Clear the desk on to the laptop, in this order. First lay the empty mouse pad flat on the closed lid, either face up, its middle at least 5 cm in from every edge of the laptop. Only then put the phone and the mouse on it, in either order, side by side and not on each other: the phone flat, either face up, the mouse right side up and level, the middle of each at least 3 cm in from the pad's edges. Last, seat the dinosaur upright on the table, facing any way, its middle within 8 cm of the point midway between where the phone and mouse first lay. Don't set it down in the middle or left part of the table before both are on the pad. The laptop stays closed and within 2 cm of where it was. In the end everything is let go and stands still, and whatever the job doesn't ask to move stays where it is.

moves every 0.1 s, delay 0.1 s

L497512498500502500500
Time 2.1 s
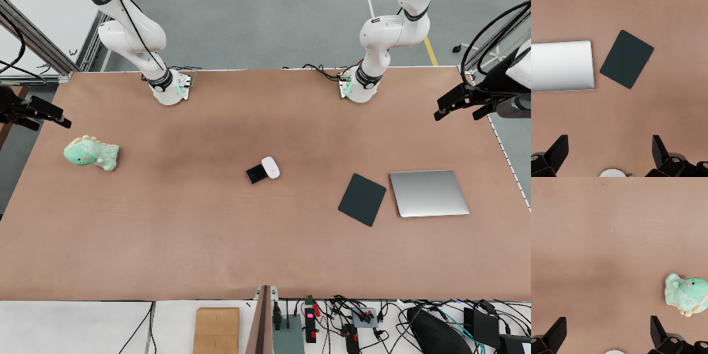C570 R361620331505600507400505497090e364568443 L617611330501600504400501501090e627567442

L495523495500503499500
L489548490499507499500
L485567486498510498500
L481584484498512497493
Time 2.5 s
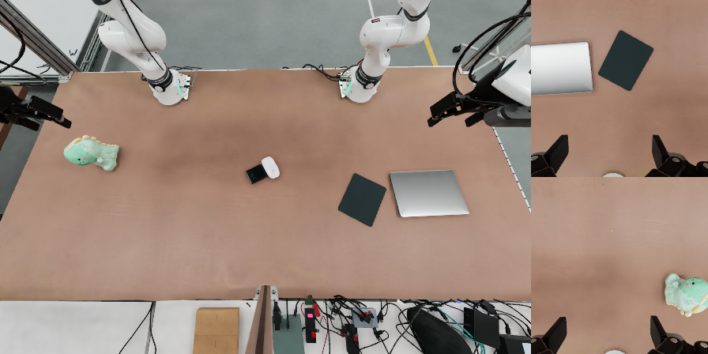C570 R361620331505600507400505497090e364568443 L615621327501600503400501505090e627567442

L481592485498513497493
L482594485498514496491
L483592485498515496500
L483590484498515495495
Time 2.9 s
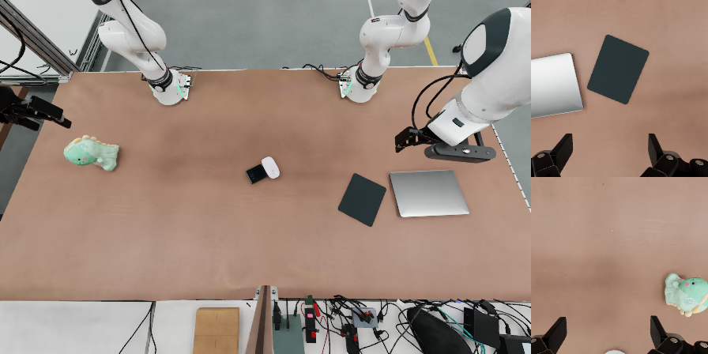C570 R361620331505600507400505497090e364568443 L609649322503600502401502516081e626568438

L483589483498515496500
L482589482498515496494
L482590480498515496500
L481590479498515496494
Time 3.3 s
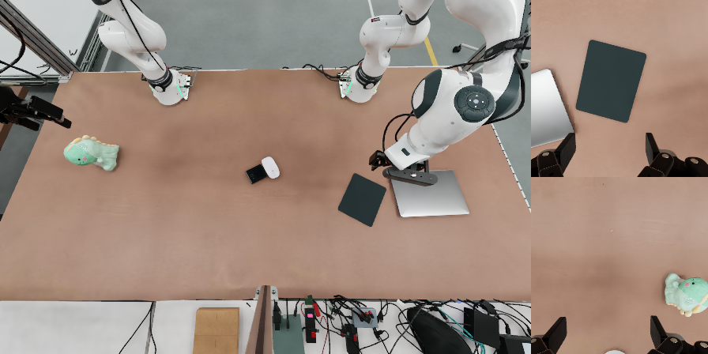C570 R361620331505600507400505497090e364568443 L603677317506600500405506529075e625572428

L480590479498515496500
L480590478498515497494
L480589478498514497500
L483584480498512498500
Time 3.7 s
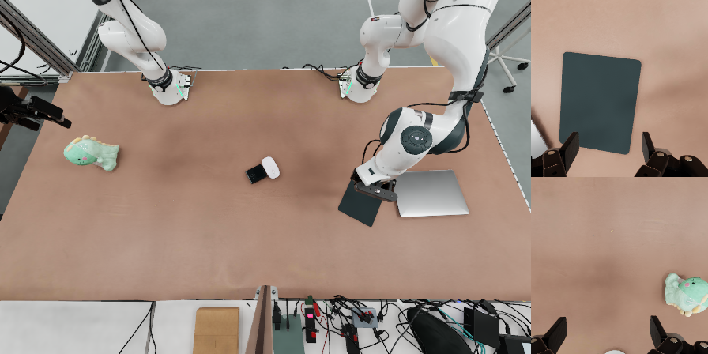C570 R361620331505600507400505497090e364568443 L597705313508600497410509542069e623580414

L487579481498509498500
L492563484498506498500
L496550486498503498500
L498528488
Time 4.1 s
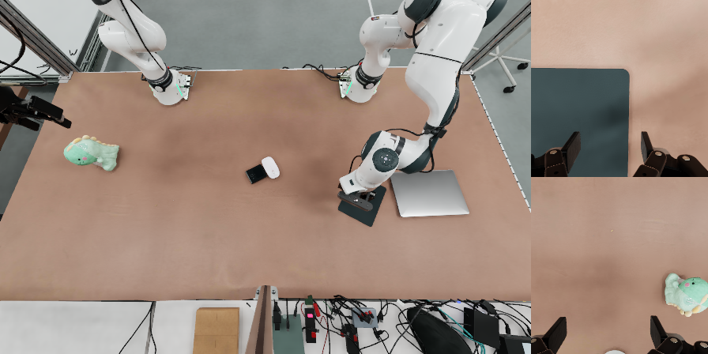C570 R361620331505600507400505497090e364568443 L594726311508600497413509549069e621588403

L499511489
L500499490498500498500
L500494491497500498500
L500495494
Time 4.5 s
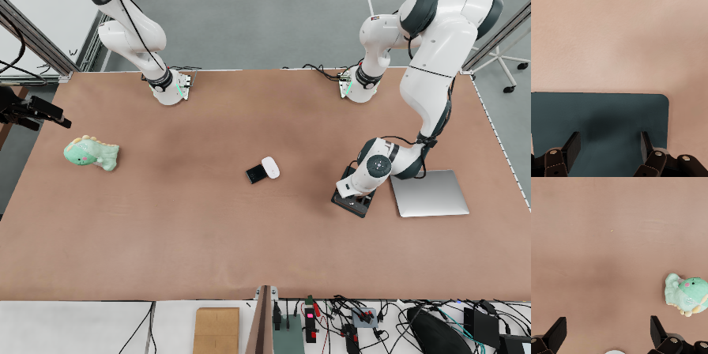C570 R361620331505600507400505497090e364568443 L594732309509600495414510550069e621593399

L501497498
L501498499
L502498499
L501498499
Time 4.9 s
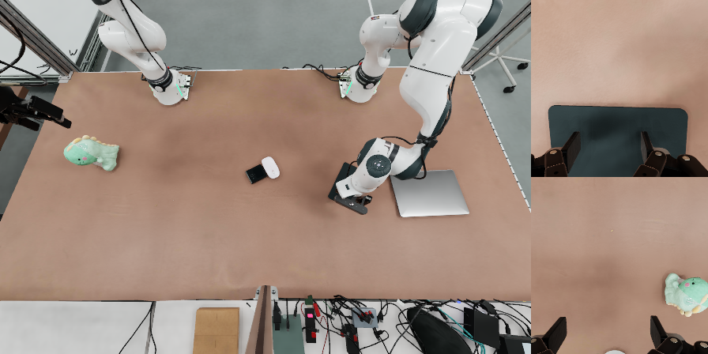C570 R361620331505600507400505497090e364568443 L594731308509599495414510550069e620593399

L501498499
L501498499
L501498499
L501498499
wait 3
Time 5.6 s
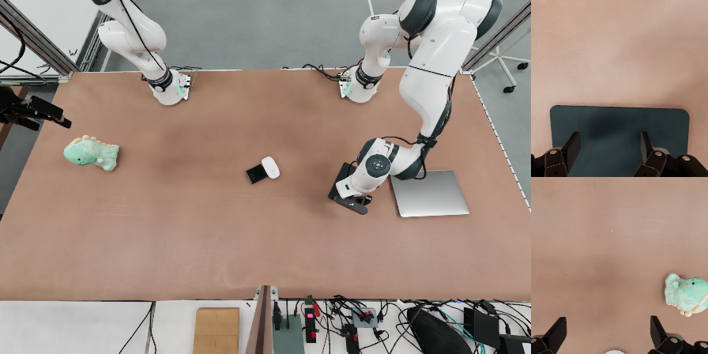C570 R361620331505600507400505497090e364568443 L594731308510599494414511549069e620593399

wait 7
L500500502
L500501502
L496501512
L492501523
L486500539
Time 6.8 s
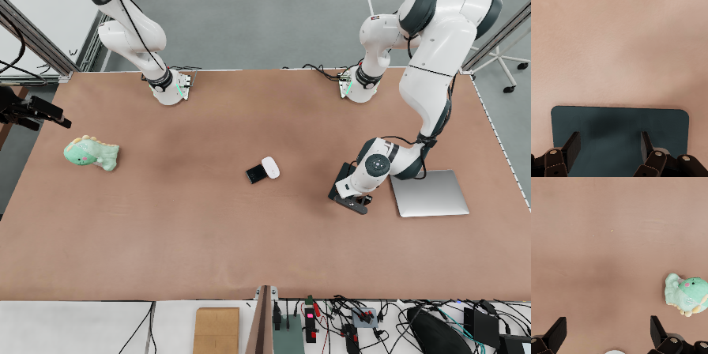C570 R361620331505600507400505497090e364568443 L593731309510599494414512549069e619591400

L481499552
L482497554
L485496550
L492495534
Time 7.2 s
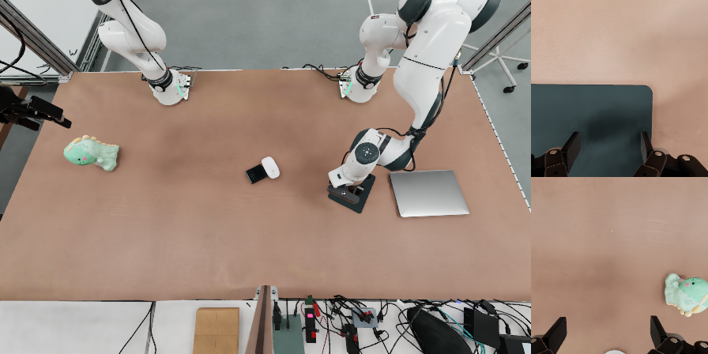C570 R361620331505600507400505497090e364568443 L587732322510599494414512549069e618588404

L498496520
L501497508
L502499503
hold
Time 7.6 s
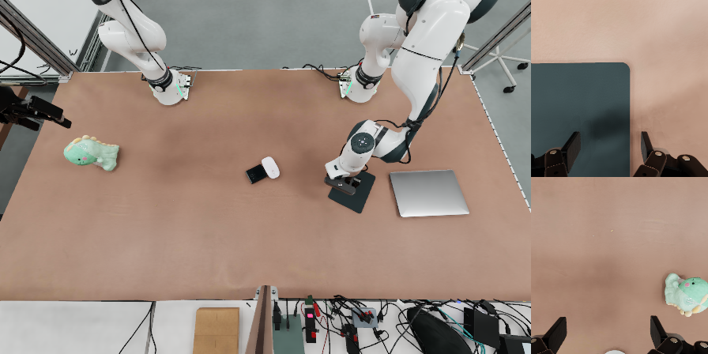C570 R361620331505600507400505497090e364568443 L586731327511599494414512550069e617585408

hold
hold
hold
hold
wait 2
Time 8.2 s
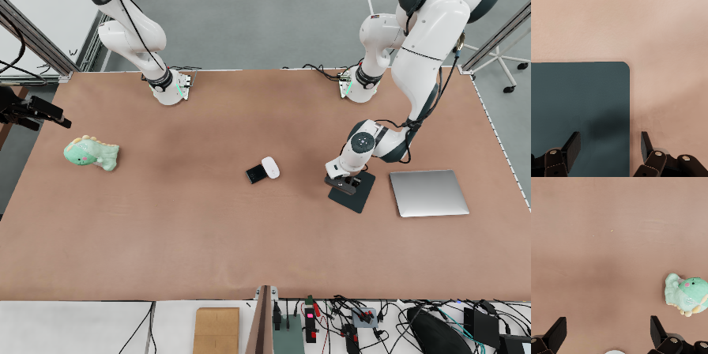C570 R361620331505600507400505497090e364568443 L586731327510599494414512549069e617585408

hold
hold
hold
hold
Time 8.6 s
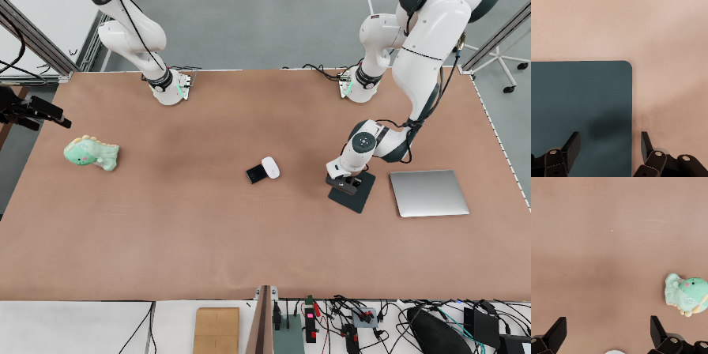C570 R361620331505600507400505497090e364568443 L587731327510599494414512549069e617585408

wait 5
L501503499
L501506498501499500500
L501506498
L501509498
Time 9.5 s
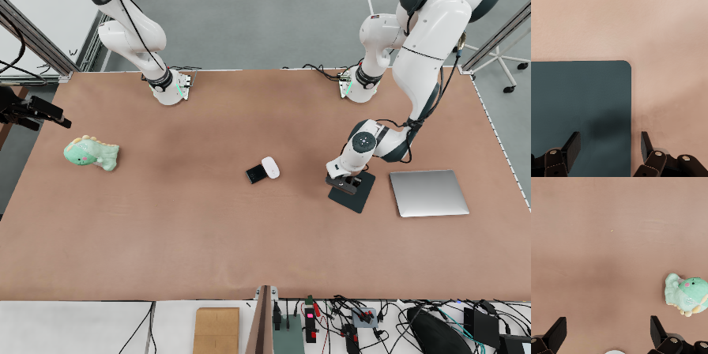C570 R361620331505600507400505497090e364568443 L587731327510599494414512549069e618585408

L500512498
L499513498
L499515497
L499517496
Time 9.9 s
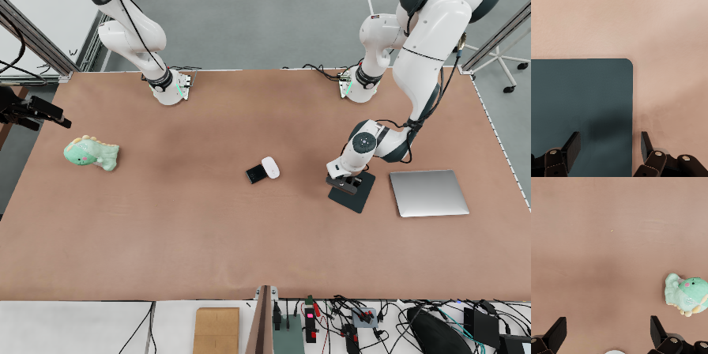C570 R361620331505600507400505497090e364568443 L587732328510599495414511549069e618585407

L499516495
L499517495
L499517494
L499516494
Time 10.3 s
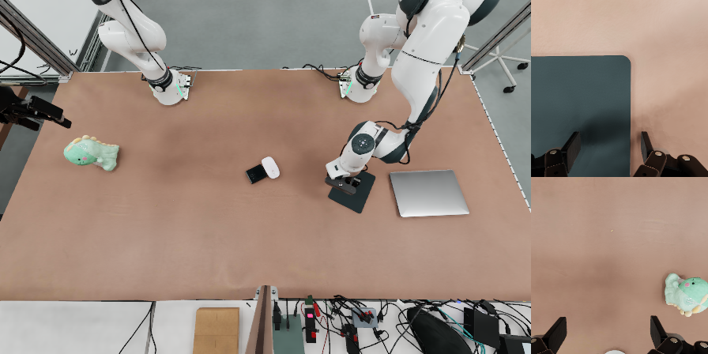C570 R361620331505600507400505497090e364568443 L587734328510599495414511549069e618586406

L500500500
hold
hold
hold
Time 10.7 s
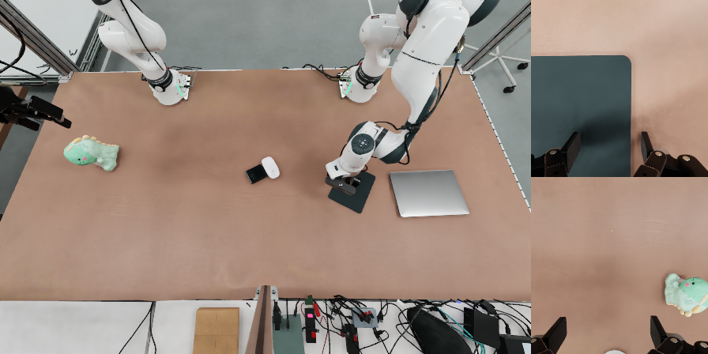C570 R361620331505600507400505497090e364568443 L587734328510599495414511549069e618586406

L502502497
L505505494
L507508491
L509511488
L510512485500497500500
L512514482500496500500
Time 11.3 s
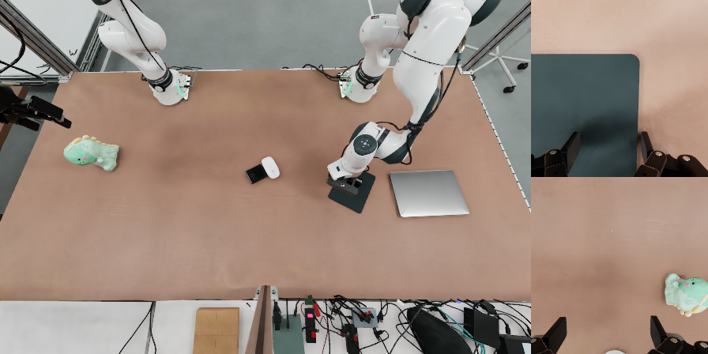C570 R361620331505600507400505497090e364568443 L590734327510599495413511547069e619586406

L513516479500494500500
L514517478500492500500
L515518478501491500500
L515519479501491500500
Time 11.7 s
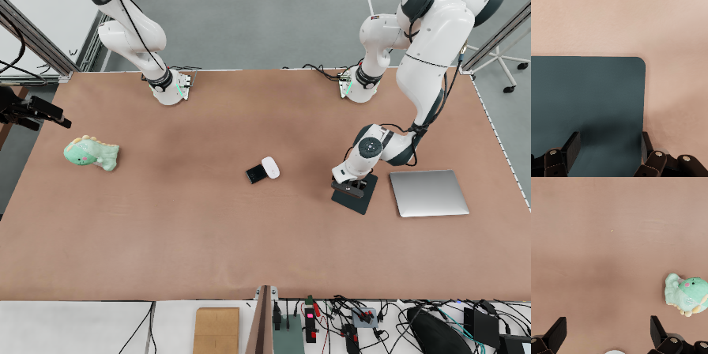C570 R361620331505600507400505497090e364568443 L594734323510599494410512543069e620587405

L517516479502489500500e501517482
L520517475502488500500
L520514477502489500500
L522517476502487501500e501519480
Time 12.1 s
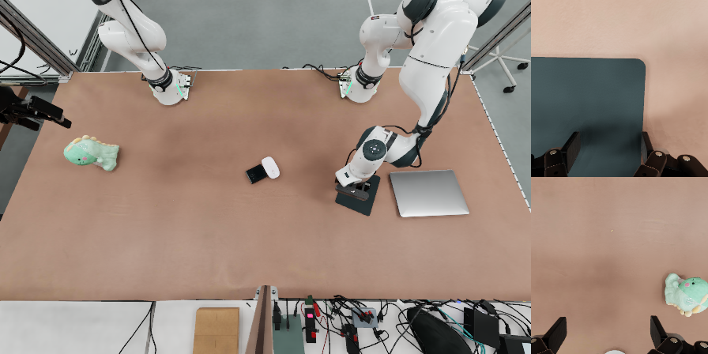C570 R361620331505600507400505497090e364568443 L596734322511599494408512538069e621587404

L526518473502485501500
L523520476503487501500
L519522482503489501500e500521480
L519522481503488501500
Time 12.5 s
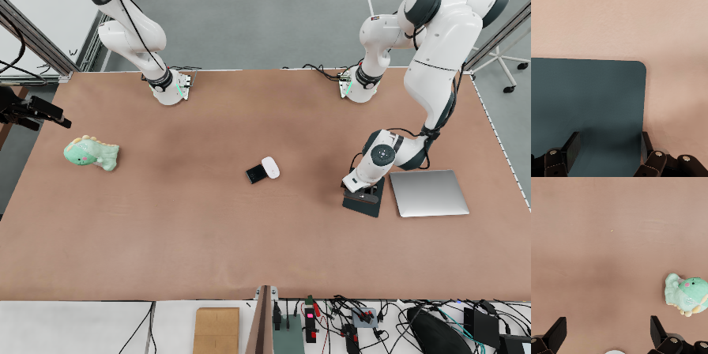C570 R361620331505600507400505497090e364568443 L604734317511599495404512526069e622589403

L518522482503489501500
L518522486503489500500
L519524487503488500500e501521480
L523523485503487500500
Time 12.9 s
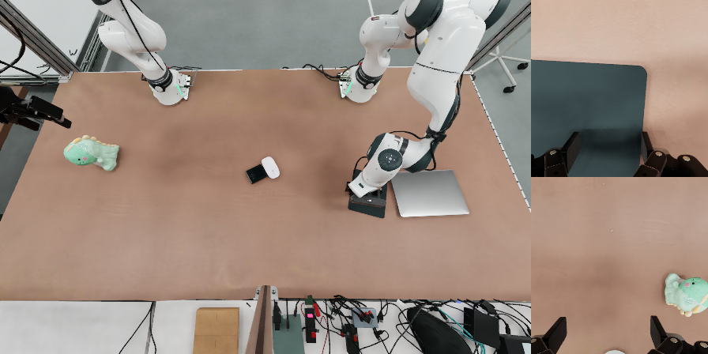C570 R361620331505600507400505497090e364568443 L608734314511599495402512518069e624590402

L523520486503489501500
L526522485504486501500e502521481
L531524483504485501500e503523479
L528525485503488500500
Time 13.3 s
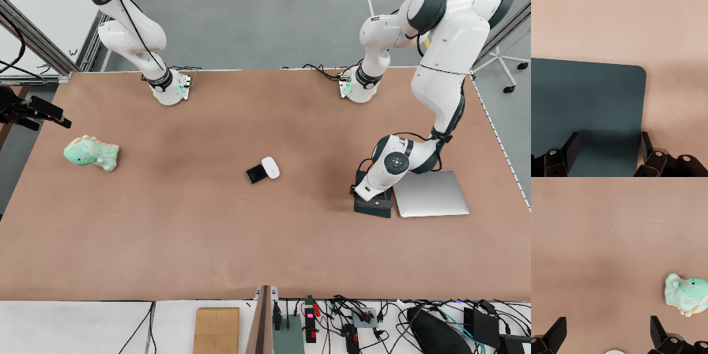C570 R361620331505600507400505497090e364568443 L613734312512599496401512511069e625590401

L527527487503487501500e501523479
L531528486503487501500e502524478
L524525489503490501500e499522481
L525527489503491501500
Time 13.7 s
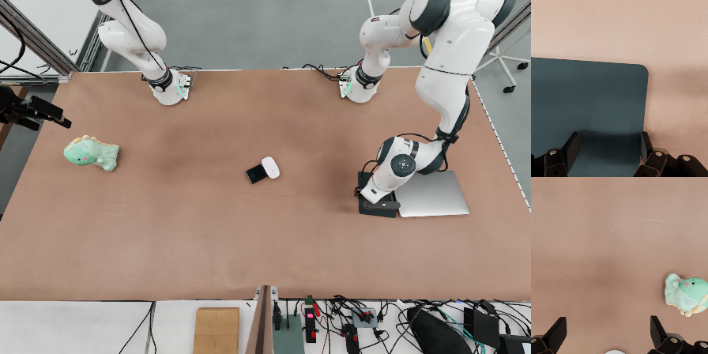C570 R361620331505600507400505497090e364568443 L618734311511599497401511502069e627591400

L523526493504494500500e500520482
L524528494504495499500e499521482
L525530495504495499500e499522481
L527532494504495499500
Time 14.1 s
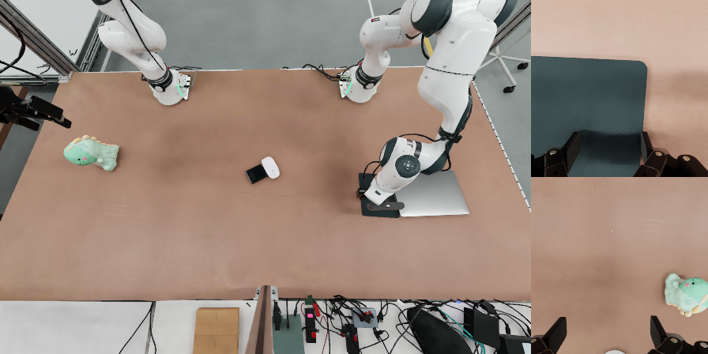C570 R361620331505600507400505497090e364568443 L619734311510599497401510499069e627591400

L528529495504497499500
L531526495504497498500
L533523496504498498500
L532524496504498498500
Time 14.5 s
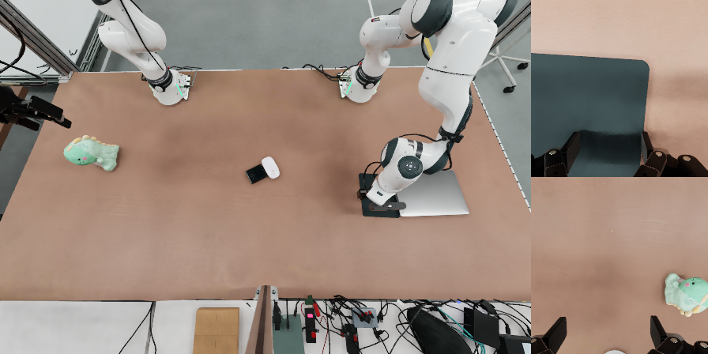C570 R361620331505600507400505497090e364568443 L619734310510599497400510498069e628591400

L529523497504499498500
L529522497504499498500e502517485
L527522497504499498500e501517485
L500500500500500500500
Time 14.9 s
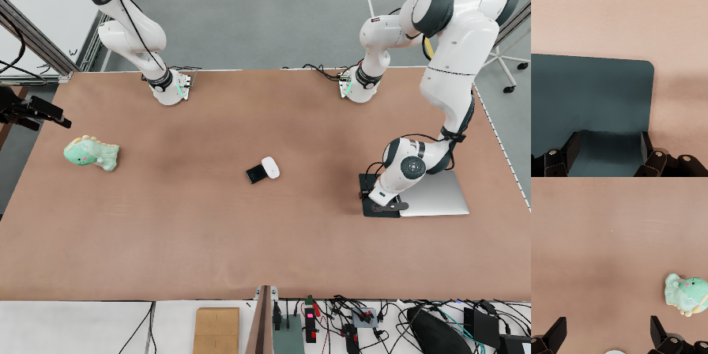C570 R361620331505600507400505497090e364568443 L621734310510599497401510496069e628591400

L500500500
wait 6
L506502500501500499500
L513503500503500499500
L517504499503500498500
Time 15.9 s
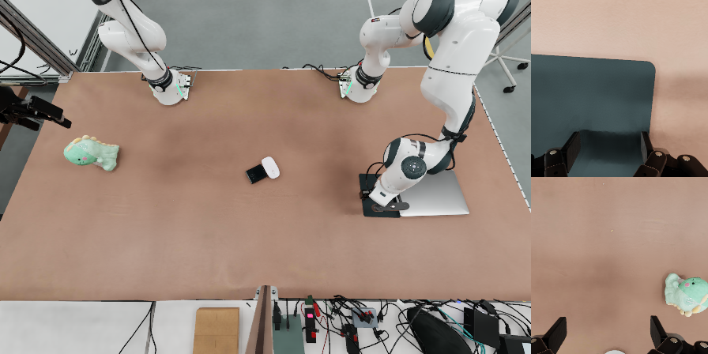C570 R361620331505600507400505497090e364568443 L622734310510599498401510496069e629591400

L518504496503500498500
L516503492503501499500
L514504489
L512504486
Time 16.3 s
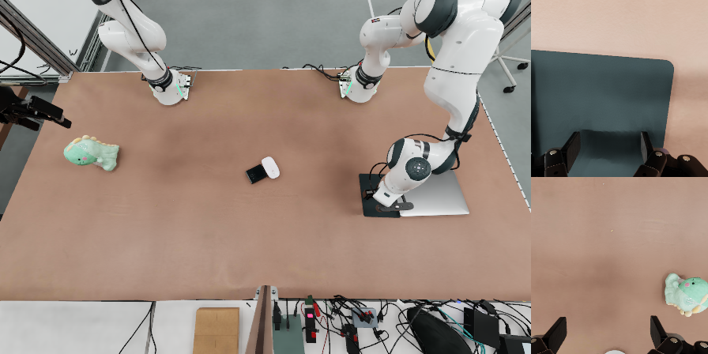C570 R361620331505600507400505497090e364568443 L626733310511599499401511495069e630591400

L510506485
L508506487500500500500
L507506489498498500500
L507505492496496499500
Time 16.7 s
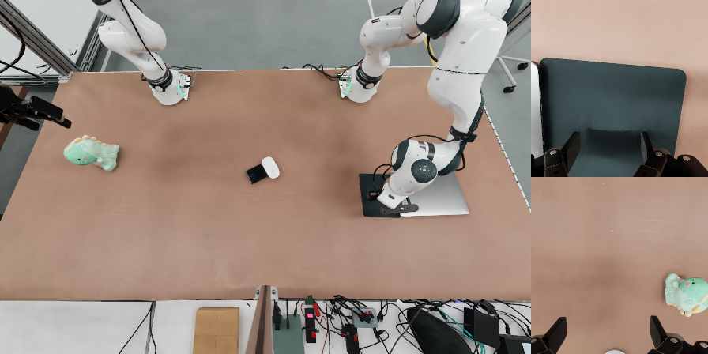C570 R361620331505600507400505497090e364568443 L629732309511599499401511494069e631591400

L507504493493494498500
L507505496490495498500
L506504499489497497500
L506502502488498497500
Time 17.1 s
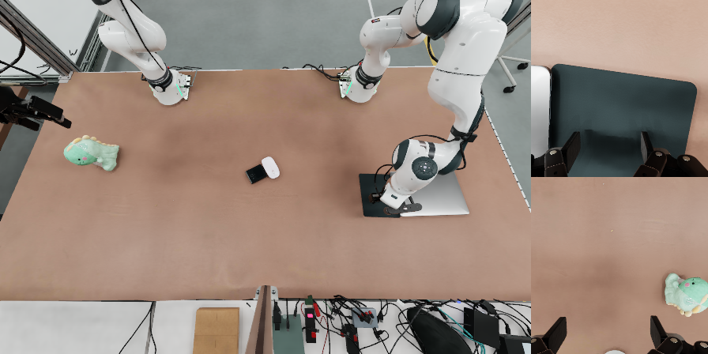C570 R361620331505600507400505497090e364568443 L631733306513599491401512489069e630591400

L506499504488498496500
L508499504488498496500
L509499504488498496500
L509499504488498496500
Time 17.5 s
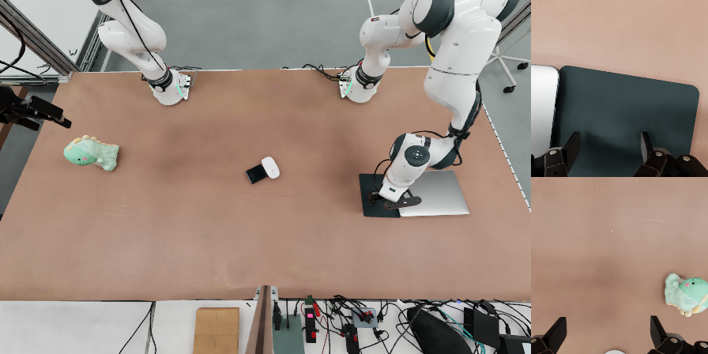C570 R361620331505600507400505497090e364568443 L632733306515597480402513486069e628589402

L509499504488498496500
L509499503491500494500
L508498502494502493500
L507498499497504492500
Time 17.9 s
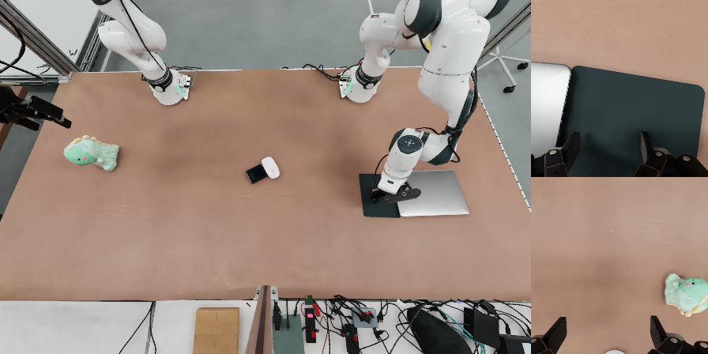C570 R361620331505600507400505497090e364568443 L634732308520593469403515483069e622588403

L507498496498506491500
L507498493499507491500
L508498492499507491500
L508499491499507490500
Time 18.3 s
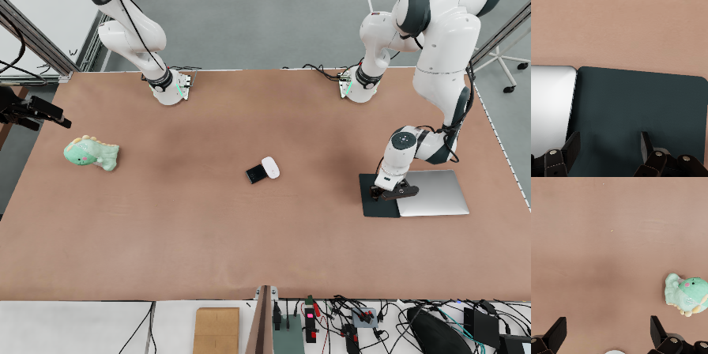C570 R361620331505600507400505497090e364568443 L635731309524591467403521488069e617588404

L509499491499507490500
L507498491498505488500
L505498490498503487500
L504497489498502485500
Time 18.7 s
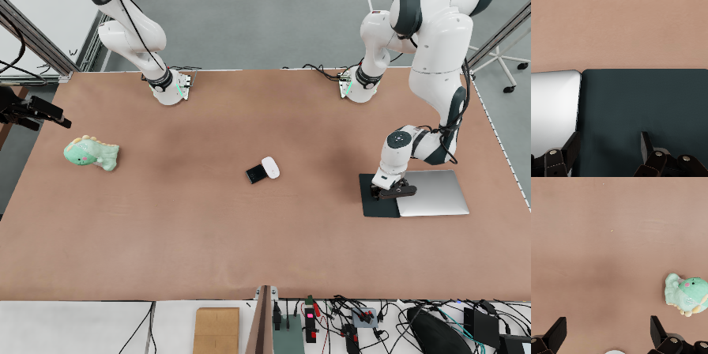C570 R361620331505600507400505497090e364568443 L637731309531589465405530494069e612589405

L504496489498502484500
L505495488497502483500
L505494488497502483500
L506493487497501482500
